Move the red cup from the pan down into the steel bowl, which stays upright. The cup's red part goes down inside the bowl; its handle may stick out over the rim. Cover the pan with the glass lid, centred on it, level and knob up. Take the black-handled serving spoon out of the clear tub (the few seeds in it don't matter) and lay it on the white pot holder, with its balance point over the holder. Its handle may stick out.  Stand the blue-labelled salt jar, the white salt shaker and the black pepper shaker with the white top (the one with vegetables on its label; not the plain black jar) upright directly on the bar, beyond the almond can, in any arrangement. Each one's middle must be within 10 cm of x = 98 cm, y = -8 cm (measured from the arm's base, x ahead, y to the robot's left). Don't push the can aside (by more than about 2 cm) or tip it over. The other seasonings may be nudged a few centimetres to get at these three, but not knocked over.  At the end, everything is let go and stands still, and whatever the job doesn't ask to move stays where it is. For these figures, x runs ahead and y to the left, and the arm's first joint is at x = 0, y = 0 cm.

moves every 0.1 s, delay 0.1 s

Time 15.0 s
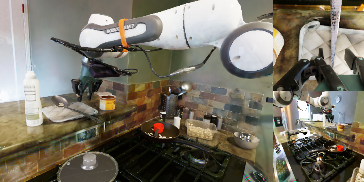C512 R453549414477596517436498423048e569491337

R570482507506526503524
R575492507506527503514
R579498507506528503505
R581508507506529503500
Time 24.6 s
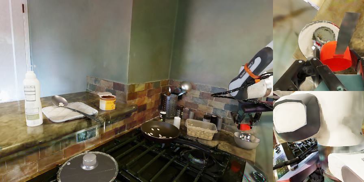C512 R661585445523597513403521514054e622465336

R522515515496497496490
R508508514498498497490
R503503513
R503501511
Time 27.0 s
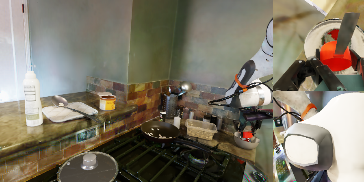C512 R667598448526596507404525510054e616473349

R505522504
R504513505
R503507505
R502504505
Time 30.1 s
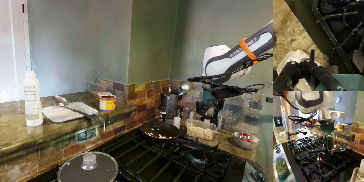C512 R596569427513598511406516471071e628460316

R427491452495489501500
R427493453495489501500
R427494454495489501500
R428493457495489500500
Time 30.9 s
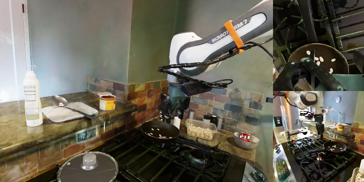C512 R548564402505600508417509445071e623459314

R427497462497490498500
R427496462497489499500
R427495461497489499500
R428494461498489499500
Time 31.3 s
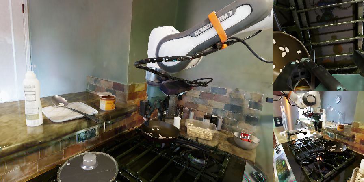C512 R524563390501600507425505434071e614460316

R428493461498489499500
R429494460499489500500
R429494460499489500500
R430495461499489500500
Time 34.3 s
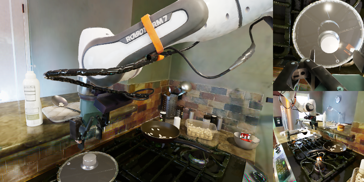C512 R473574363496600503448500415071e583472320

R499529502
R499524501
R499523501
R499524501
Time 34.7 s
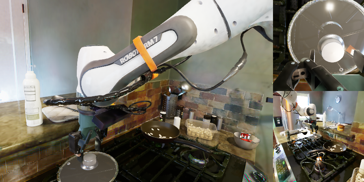C512 R472584363497600503448501415071e579475321

R500519501
R500512501
R501505501
hold
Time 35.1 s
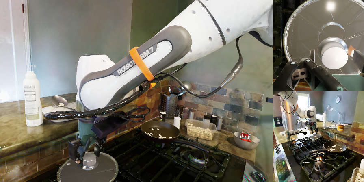C512 R472589363497600503448501414071e577476322

hold
hold
R502500500
R503500499
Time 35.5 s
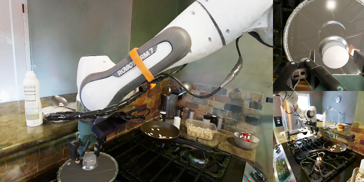C512 R471589364495600503448500415071e577477322

R503499497
R503498497
R502497497
R501497498
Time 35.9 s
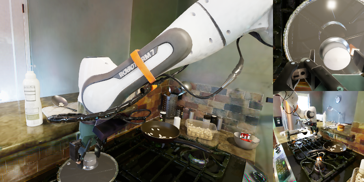C512 R472590364495600503448500415071e578476322

R501498499
hold
hold
hold
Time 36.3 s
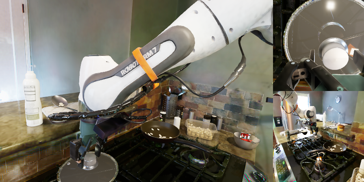C512 R472589364494600503448500415071e579476322

hold
hold
R499500500501500500460
R499500500501500500460
R499500500501500500460
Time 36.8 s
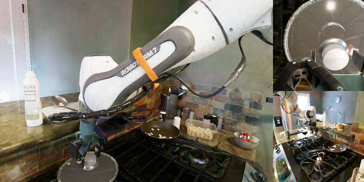C512 R472589363494600503448500415063e579476322

R499500501501500500460
R499500501501500500460
R499500501501500500460
R501488502501501500460
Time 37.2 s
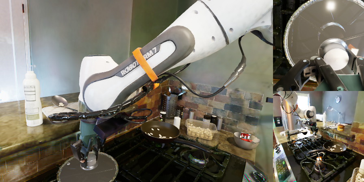C512 R472589363494600503448500415044e579476322

R502475503501501500460
R519463516501503500490
R536452528501505500490
R556452543500507499490
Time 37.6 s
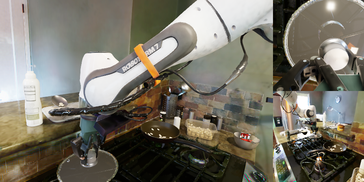C512 R473585365493600504447499415044e581474322

R570456551500507499490
R575466555500507499490
R575473555499507499490
R572477555499507499490
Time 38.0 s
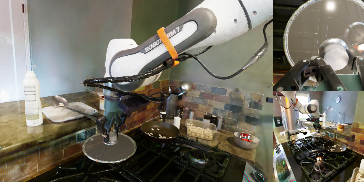C512 R490575382493600505441500419044e592468322

R568479555498507499490
R564478556498507499490
R561477557498507500490
R559477558498507500490
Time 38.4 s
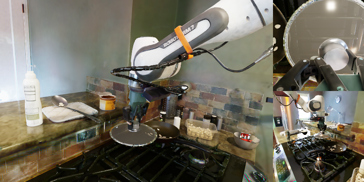C512 R510570401495600506435502424044e600465324

R558477558498507501490
R557478559498507501490
R556478561498507501490
R548484555498507500490
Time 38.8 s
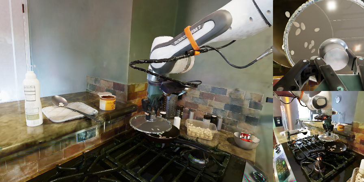C512 R529566419496600507429502430044e605464326

R540491549498506500490
R521495532498504500490
R506498519497502500490
R496498510
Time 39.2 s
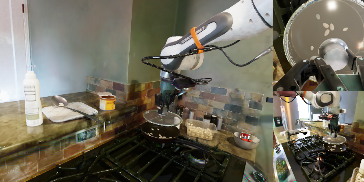C512 R543564432496600507424502435044e607465329

R492496506
R493494505
R494494505
R495494505
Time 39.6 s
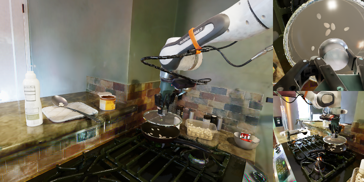C512 R543565433496600506424501435044e606465330

R497496504
R499499503
hold
R502501501
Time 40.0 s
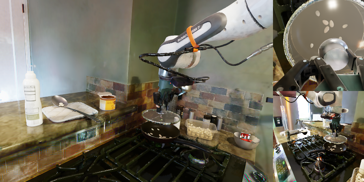C512 R541563434496600505424500435044e604466331

hold
hold
hold
R500499498
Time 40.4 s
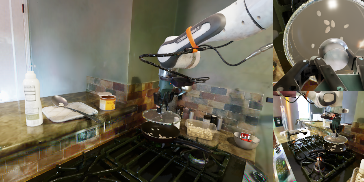C512 R542564434496600505424500435044e604466331

R499499498
R500499498
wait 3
R500515499
R500532499
R500544499
R499551502
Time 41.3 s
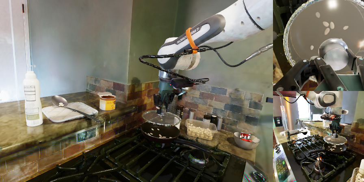C512 R542567433496600504424499435044e604466332

R498545503
R498535504
R497521503
R497510503
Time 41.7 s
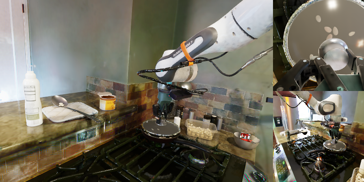C512 R542579433497600503424500435044e600468335

R497504502
R497503502
R497503502502500502519
R498503502502499502519
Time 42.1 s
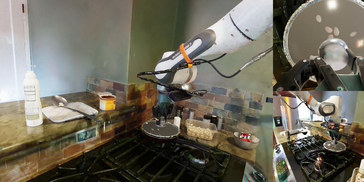C512 R542580434497600504424500435044e600469335

R498503500502499501519
R500503498501500500512
R501504497
R503503497
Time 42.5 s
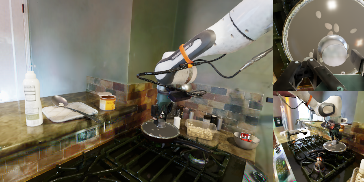C512 R541580435495600506424500435063e600469335

R503502499
R503500500
R502499500
R501498500
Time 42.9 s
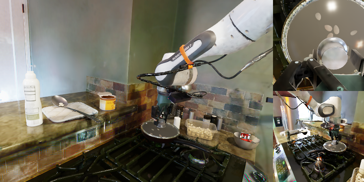C512 R541581434495600505424500435063e600469335

hold
hold
hold
hold
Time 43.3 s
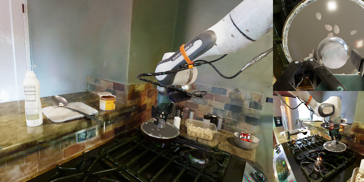C512 R541580434495600506424500435063e600469335

hold
hold
R501482500501500501500
R501464500502501502500
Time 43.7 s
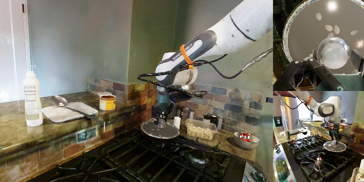C512 R541580434496600506424501435063e601468334

R507447513509503508500
R514437525514505513500
R526448543519507516500
R536464556520507517500
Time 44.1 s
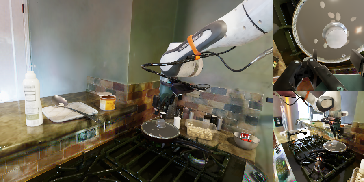C512 R542566440488598516422501438063e606466331

R540489565520507516500
R539507571519506514500
R536524576519505512500
R532535580519505510500
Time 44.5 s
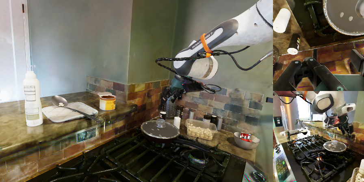C512 R554559458474589538416499445063e611464331

R526546583519504509500
R521552585518504508500
R512552580517504507500
R505549574516504507500
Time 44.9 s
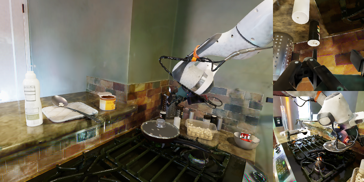C512 R563569477467577555414499450063e607471343

R500536555511503505500
R498523539507502503500
R497512527504501501500
R496506518
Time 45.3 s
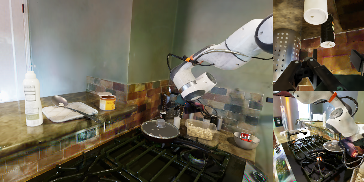C512 R565578489465570563412499452063e610480358

R496505512
R497507510
R499509509
R500509508
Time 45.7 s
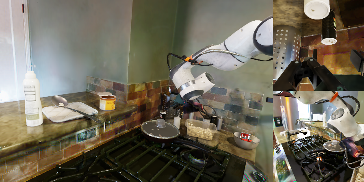C512 R564577491465568564412499452063e610482360

R500508506
R499504504
hold
R499498500
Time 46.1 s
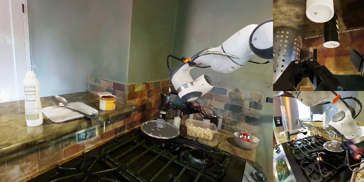C512 R564580493465568564412500452063e609484362

R501497499
R502498498
R502499498
R502499498
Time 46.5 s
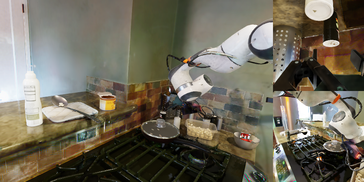C512 R564580494465568565412500452063e609484362

R502499498
R501499497
R500499497
R500499497
R500499497
R500499497
R500499497
R494510505
R487521513
R483530520
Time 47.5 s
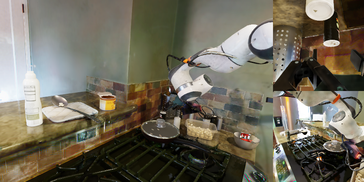C512 R564580494465568564412501452063e608485362

R481537528
R484536531
R488531531
R490526529
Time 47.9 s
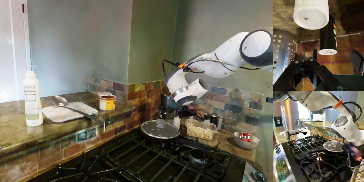C512 R559587496465569563413501451063e606490366

R491521527
R491519525
R491519524
R492516520
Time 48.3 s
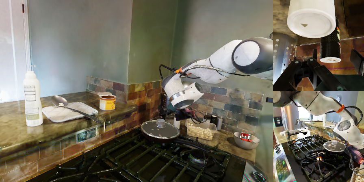C512 R557592501465569564413501451063e603496370

R494513517
R496509514
R497507512
R498506511
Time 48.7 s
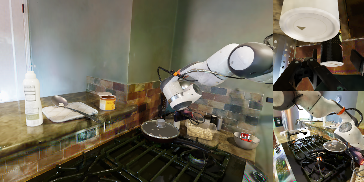C512 R556594503466569564413502451063e602499371

R497507510
R498508508
R498507506
R499504503
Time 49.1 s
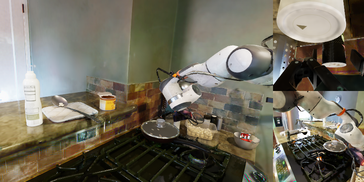C512 R556595505466569564412501452063e602500372

hold
R500497500
R500497499
R500497498
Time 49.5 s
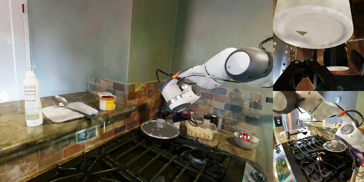C512 R556596506466568564412501452063e602502373

R500499497
R500499497
R500499497
R500499497
R500499497
R500499497
R500499497499499500460
R500499497499499500460
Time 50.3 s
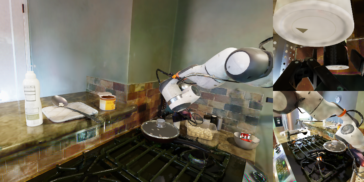C512 R556596506466568565412501452061e602502373

R500499497499499500460
R501499497499500500460
R501499498499500500460
R502498499500500500461
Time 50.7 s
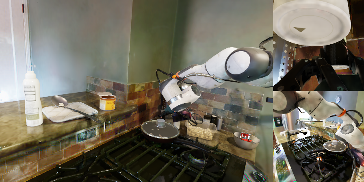C512 R555596506465568564412500452040e602502373

R501486499500500500461
R501473500
R494456487500499500490
R486444474500498500490
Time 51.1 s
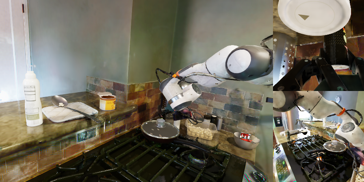C512 R556592506465569564412500452040e601499371

R477438457499497500490
R473436445498496499490
R471438438498496499490
R470441434497496498490
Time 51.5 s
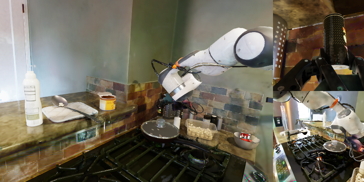C512 R549574497463568563414500449040e599487360

R466444434497496498490
R461446436497496499490
R454449439498496499490
R448451443499496500490
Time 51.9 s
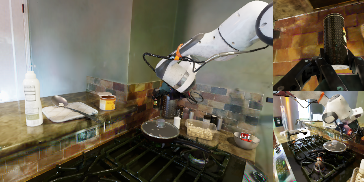C512 R537557479462570560416500446040e598474344

R441454448500497500490
R436456453500497500490
R431457458501497500490
R427458463502496501490
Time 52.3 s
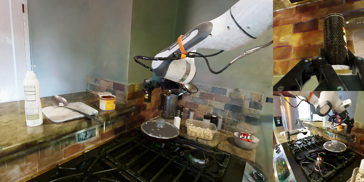C512 R521544463461572557417500444040e599468332

R422458470503496501490
R418457477504495501490
R416458489505494502490
R414460500507494502490
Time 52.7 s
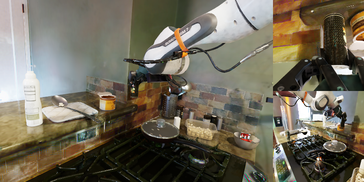C512 R501534451457572555419498441040e597467327

R416469517508493502490
R416478527509493503490
R420487536509492504490
R425494541509492503490
